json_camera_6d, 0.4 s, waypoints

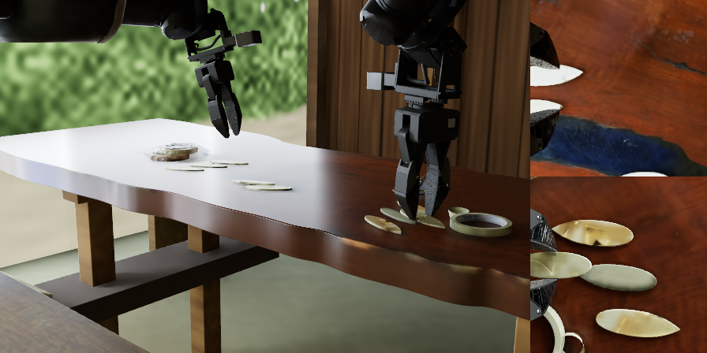R 243 55 997, 0 97 24, 88 -11 46, 29. L -78 -101 1471, 26 96 9, -42 19 -89, 42. Camera 300, 0 -98 -22
{"right": {"position": [0.243, 0.055, 0.997], "rotation": [-0.471, -0.217, 0.855, 0.882, -0.114, 0.457], "gripper": 0.029}, "left": {"position": [-0.078, -0.101, 1.471], "rotation": [0.869, -0.198, -0.453, -0.419, 0.194, -0.887], "gripper": 0.042}}

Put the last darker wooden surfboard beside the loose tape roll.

{"right": {"position": [0.251, 0.065, 0.956], "rotation": [-0.363, -0.179, 0.915, 0.932, -0.077, 0.355], "gripper": 0.023}, "left": {"position": [-0.078, -0.101, 1.471], "rotation": [0.869, -0.198, -0.453, -0.418, 0.194, -0.887], "gripper": 0.044}}
